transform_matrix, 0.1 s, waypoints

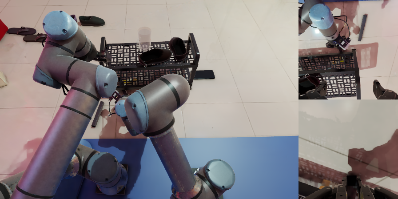R 487 221 24, 72 11 -69, -36 91 -23, 22. L 376 291 435, 48 0 -88, -2 100 -1, 87. Camera -177 37 985, 56 3 -83, 5 -100 0
right matrix: -0.599 -0.358 0.716 0.487 -0.410 0.905 0.110 0.221 -0.688 -0.228 -0.689 0.024; gripper: 0.022
left matrix: -0.877 -0.016 0.480 0.376 -0.018 1.000 0.000 0.291 -0.480 -0.009 -0.877 0.435; gripper: 0.087

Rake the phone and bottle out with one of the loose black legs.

right matrix: -0.649 -0.234 0.724 0.514 -0.326 0.945 0.013 0.241 -0.688 -0.228 -0.689 0.023; gripper: 0.000
